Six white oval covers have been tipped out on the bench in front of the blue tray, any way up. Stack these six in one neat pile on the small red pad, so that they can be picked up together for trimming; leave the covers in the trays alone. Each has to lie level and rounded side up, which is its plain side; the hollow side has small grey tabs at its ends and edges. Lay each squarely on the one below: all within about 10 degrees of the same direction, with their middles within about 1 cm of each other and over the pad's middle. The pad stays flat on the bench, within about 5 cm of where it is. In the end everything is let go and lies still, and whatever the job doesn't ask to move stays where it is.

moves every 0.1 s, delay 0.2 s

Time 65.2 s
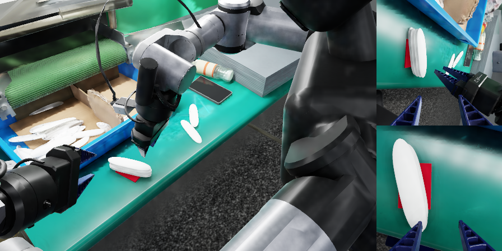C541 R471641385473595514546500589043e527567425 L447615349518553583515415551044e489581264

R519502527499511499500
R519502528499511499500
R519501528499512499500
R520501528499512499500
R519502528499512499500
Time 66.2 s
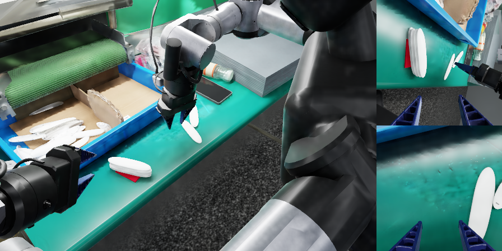C541 R489643414483596521581502559043e542567449 L447615349518553583515415551044e489581264

R517502525499512499500
R516502523498512499500
R514501519498512499500
R511501517499512499500
R506500509499507499500
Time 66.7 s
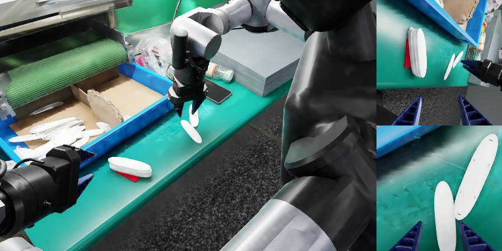C541 R497643428489597522592501539043e551566457 L447615349518553583515415551044e489581264

R506500508499507499500
R506500510499510499500
R506501509500508499500
R505500507500507500500e504493502
R505500507500508500500e504493502
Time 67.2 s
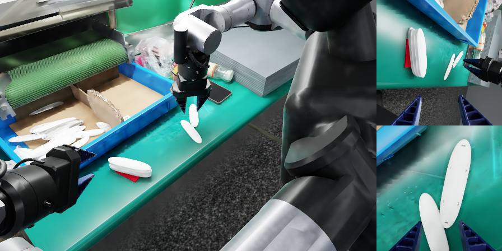C541 R501644432494598521597501525043e555566460 L447615349518553583515415551044e489581264

R504499507500507500500
R503500503499504499500
R503500504499506499500
R503500506499509499500
R503500506499508500500
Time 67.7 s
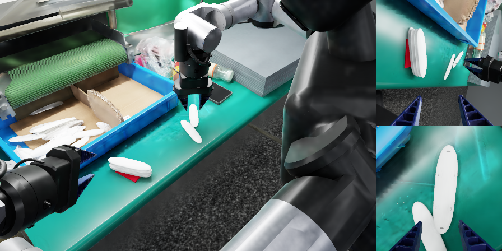C541 R503644435497598521599500513043e557564461 L447615349518553583515415551044e489581264

R502500503500504500500
hold
hold
hold
hold
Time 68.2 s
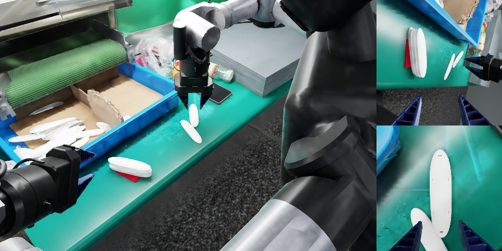C541 R504644437499598521600500504043e557565461 L447615349518553583515415551044e489581264

R501509501501500498500
R500517501501500497500
R501519502501501497500
R500516503
R500513503501500499500
R501511502
R500509501
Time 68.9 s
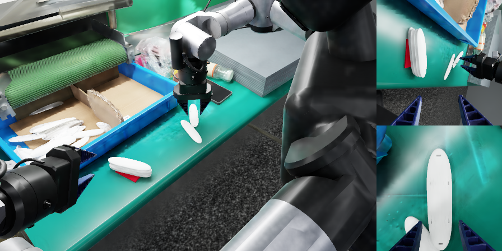C541 R504651438502597522600497504043e555568460 L447615349518553583515415551044e489581264

R500508502
R500507502
R500508502
R500507502
R500504502500501499475
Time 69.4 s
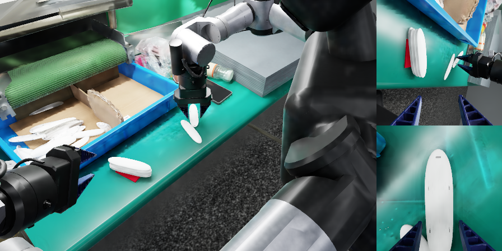C541 R504655438503597523600496505043e555570460 L447615349518553583515415551044e489581264

R500501501500501499475
R501501501500500499484
R501501501500500500489
R501501501500500500489
R501501500500500500489
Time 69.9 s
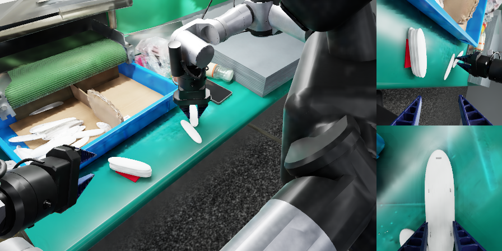C541 R504656439503597523600496504029e554570459 L447615349518553583515415551044e489581264

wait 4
R501493500
R501485500
R498467500
R497455499
R496469500
R497489500
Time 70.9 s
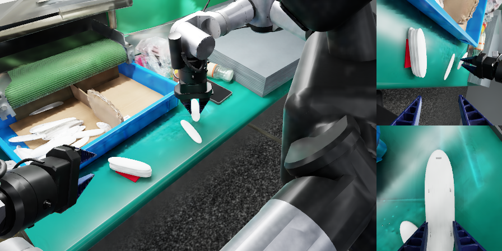C541 R505648439504597523600495504029e555567460 L447615349518553583515415551044e489581264

hold
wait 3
R494490493496496506490 L505500508503500499500
R490481486491492511490 L510499517506500498500
R488478483490490513490 L514500521507500498500
R489478484490490514490 L515500521507499498500
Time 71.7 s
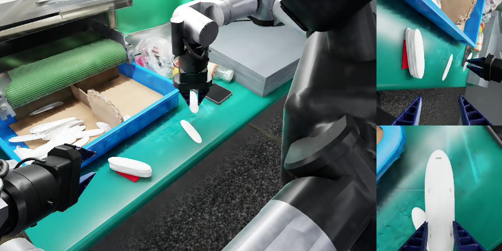C541 R503641438500598521600499506029e557563461 L447615350518552584515415550044e489582263

R489479483490490514490 L515500521507499498500
R489480482490491513490 L515500521507499498500
R487482480490491513490 L515500521507499497500
R486483480490490514490 L515500520507500497500
R486485479490490513490 L514500521507500498500
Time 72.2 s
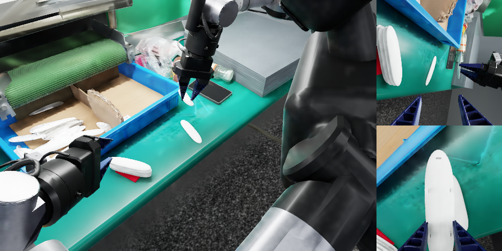C541 R496629428472596498593528523029e571559466 L454615361518539590510408538044e492588262

R486487478490491513490 L514499521507499498500
R486489478489491513490 L515499520507499498500
R486490477489491513490 L514499520507499498500
R485491478490491513490 L513499519507499498500e507521506
R486492478490491513490 L512499517507499498500e507521507
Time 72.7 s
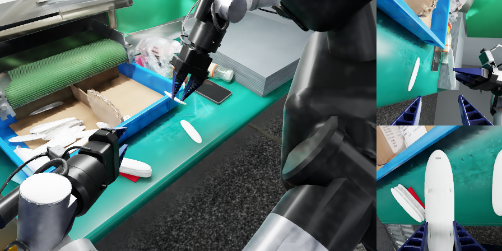C541 R489621417452584474578555531029e579561469 L461615372517527595506404526044e495595262

R487494480490491513490e506522502 L510499515508499498500
R487495482489491513490e504526501 L509500514508499498500
R488495485489492513490 L508500512507499498500
R488495488489492513490 L508499511507499498500
R490496489489492512490 L507498511507499498500
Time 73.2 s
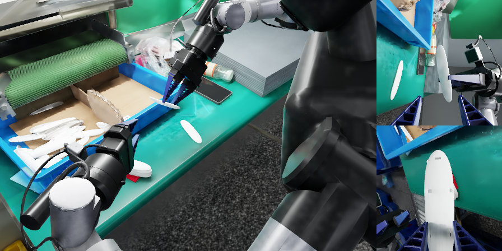C541 R482617405441563450555577532029e582570469 L466614380516514598503401514044e499605265

R490496492489493512490 L507499510507499498500
R494498497494496507490 L504499506504500499500
R495499498494496507490 L503500505504500499500
R494497495492493510490 L503499506505499498500
R496501497493496506490 L503500504504499498500
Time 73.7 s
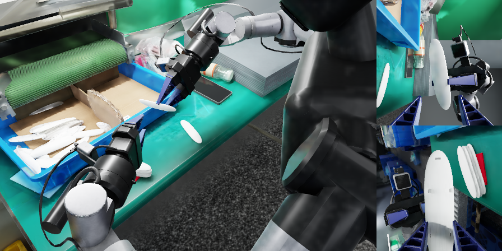C541 R478614399438541433533591526029e582584467 L469614384515503599500400503044e502611268

R495499499494496506490 L502500503504499499500
R496497496493494509490 L502499504505499499500
R495500498493495508490 L502500504505499498500
R496500498492494509490 L502500504505499498500
R495498497490492511490 L503500505506499498500
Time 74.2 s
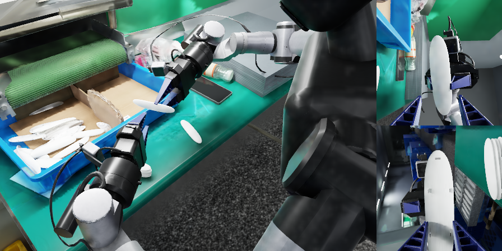C541 R477613396442523422515597518029e579597462 L471614387514495599498400495044e505616271

R496500500493496506490 L502500503504500499500
R496501503
R498500502
hold
hold
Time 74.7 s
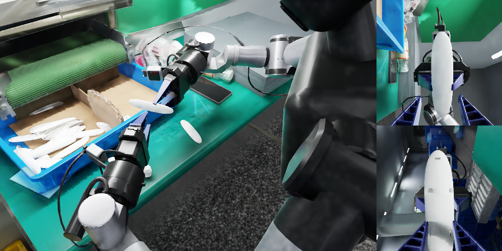C541 R476612395447509416503600509029e575606457 L472614388513489599496401489044e507619274

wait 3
L499498507
L497497514501499499500
L498498517
L499500515501500500500
L499500508
L500501507
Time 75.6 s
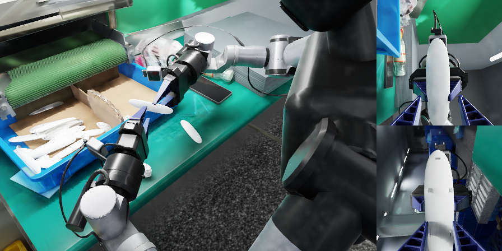C541 R475613395447509416503600509029e575606457 L471612393512487598496401487044e506620277

L501500508
L501500508
L501501506
L501501507
L501501506
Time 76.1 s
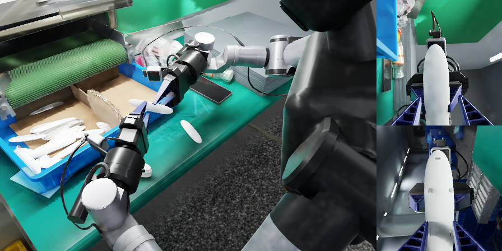C541 R475613395447509416503600509029e575606457 L470612396512486598496401487044e504620280

L501501506
L501501507
L502501505500500499474
L501501502500500499474
L501501500499500500485
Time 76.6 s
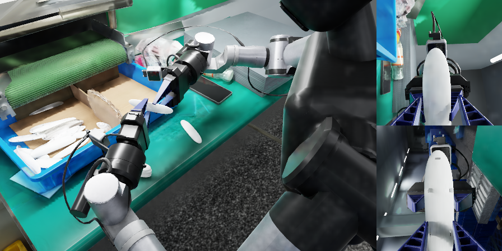C541 R475612395447509416503600508029e575606457 L471611399512486598496401487039e504620282

L501500500500500500490
L501500500500500500490
L501500500500500500490
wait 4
R501501500500500500515
R501501500500500500515
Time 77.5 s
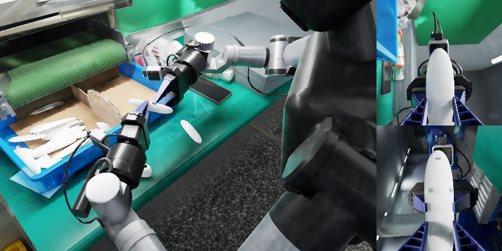C541 R475612395447509416503600508029e575606457 L471612400512487598496401487029e504621282

R500500500500500500511
R500497500
R500497500
R500498500
R500498499
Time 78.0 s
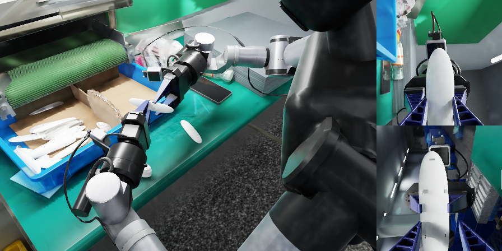C541 R475613396447509416504600509043e575606457 L471611400512486598496401487029e504621282

R507498510503502498500 L495507492494500502490
R513497522506503496500 L491513485488500503490
R517504523510506493500 L489514484484500505490
R518512517513507490500 L489516487482500507490
R520517511515507489500 L489516488482500507490
R519520508515507489500 L489516488482500507490
R520521506515507490500 L489516488482500507490
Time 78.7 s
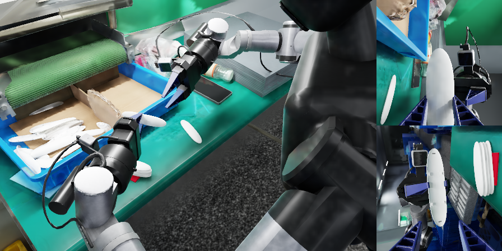C541 R482615405441529425517596523043e585594464 L466619393512513599503401512029e497609273

R520521507515507490500 L489516488482500507490
R520519507514507490500 L490516488481500507490
R519519507514507490500e506471504 L490514489481500507490
R518519506514506489500e501476502 L491512490482501507490
R517517506514506489500 L492513491482501506490
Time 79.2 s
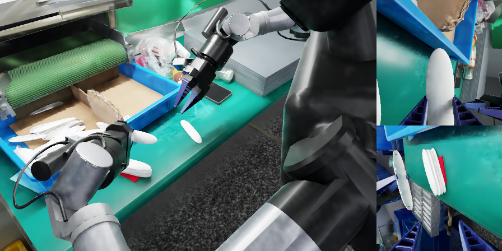C541 R491626410440559446541581542043e593576470 L460628386507546588513412545029e489593270

R516516506515507490500 L493512492482500506490
R514515505515507490500 L494511493482500507490
R512513504515506490500 L497511495481500507490
R510512503515506490500 L498511497481500507490
R508511502514506490500 L500509500482501507490e490493528
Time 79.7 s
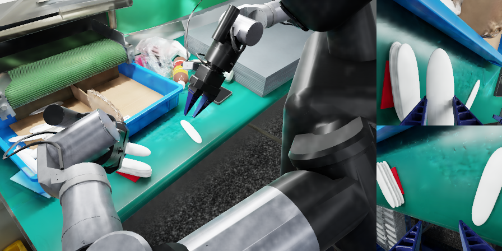C541 R499635415448581473562558553043e589569470 L455636381500574567521434572029e483582276

R507510502514506490500 L500508500482501506490e491495530
R503505501508504494500 L500504501490501503490
R501505499508504494500 L499504501490501504490
R503508502511506492500 L499507499486500505490
R500505500509504494500 L501503503490500504490
